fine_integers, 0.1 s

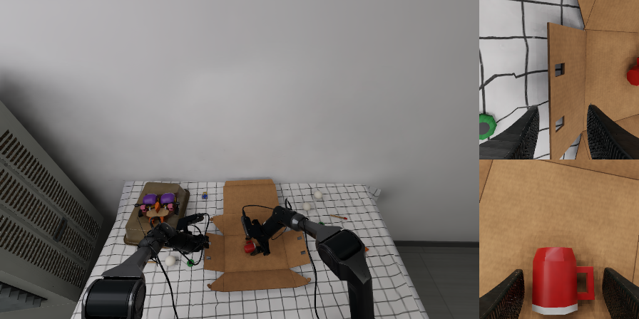R 309 3 27, -13 48 -87, 96 29 2, 60. L 276 195 88, 20 -45 -87, 6 -88 47, 37. Camera -67 48 936, 69 1 -73, 1 -100 0
30894,306,2710,-15970,-21723,-4462,5992,27599,19454,8771,26471,1414,2420,3672

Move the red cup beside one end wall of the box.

30766,405,2168,-15997,-21548,-4363,6110,27607,19456,8776,26467,1396,2405,3592
